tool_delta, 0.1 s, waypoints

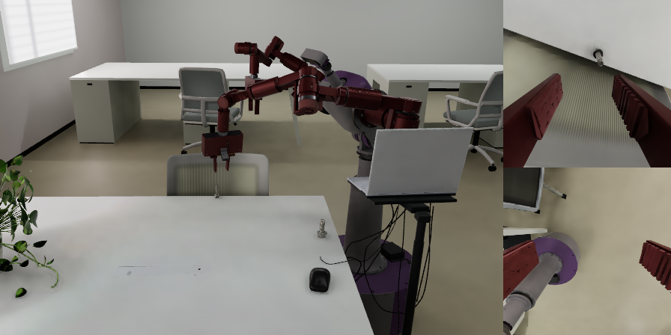R 11 533 2296, -1 100 -4, -30 3 95, 92. L -127 678 1857, -7 98 18, -93 0 -36, 44. Camera 816, 0 34 94, 100 0 0

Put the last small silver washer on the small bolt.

R500500500500500500500 L524465480499499500499
